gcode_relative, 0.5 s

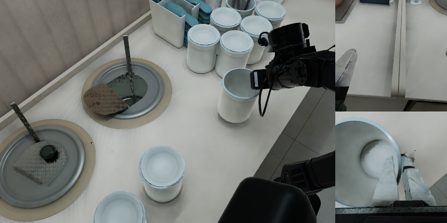R 197 -501 163, 40 -40 -82, -74 -67 -4, 8. L 130 330 166, 98 -1 -20, -1 -100 0, 101. Camera 137 22 716, 31 -45 -83, -82 -57 0

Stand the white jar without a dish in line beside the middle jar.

T1 G91 G1 X49.1 Y110.9 Z-4.4 A0.9 B-0.1 C29.1 S0.0
